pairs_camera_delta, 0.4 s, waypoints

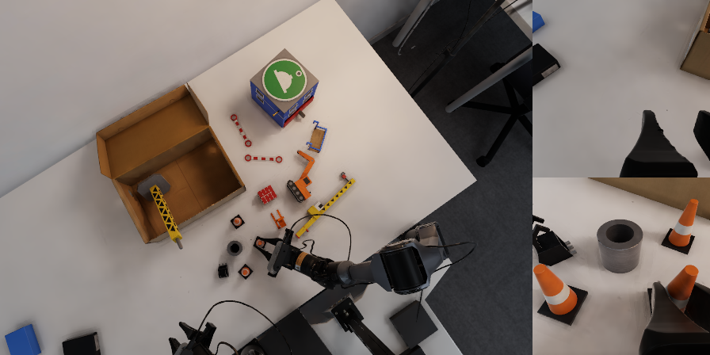R -14 201 1036, -80 -25 55, 38 -91 14, 20. L -211 378 830, -67 -31 68, 54 -83 15, 35. Camera 1088, 0 -16 -99

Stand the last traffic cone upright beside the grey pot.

R: position x=+3 y=-1 z=+8 rotation rx=-1.4 ry=+0.1 rz=+1.1 grip=-20 | L: position x=+0 y=+0 z=+0 grip=+1
